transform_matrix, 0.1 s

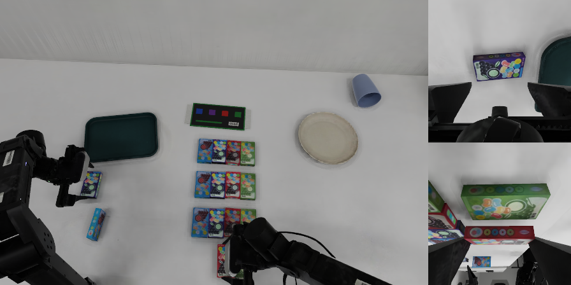R 127 -21 37, -1 64 -77, -100 0 1, 81. L 324 389 48, 13 -39 -91, 99 0 14, 87. Camera 18 18 883, 48 1 -88, 4 -100 1
right matrix: -0.009 -1.000 -0.011 0.127 -0.772 0.000 0.636 -0.021 -0.636 0.014 -0.772 0.037; gripper: 0.081
left matrix: 0.052 0.990 0.128 0.324 0.921 0.002 -0.389 0.389 -0.385 0.139 -0.912 0.048; gripper: 0.087

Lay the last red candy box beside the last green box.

right matrix: 0.002 -1.000 0.001 0.125 -0.724 -0.001 0.689 -0.009 -0.689 -0.002 -0.724 0.042; gripper: 0.075
left matrix: 0.043 0.993 0.109 0.320 0.923 0.002 -0.385 0.392 -0.382 0.117 -0.917 0.043; gripper: 0.088
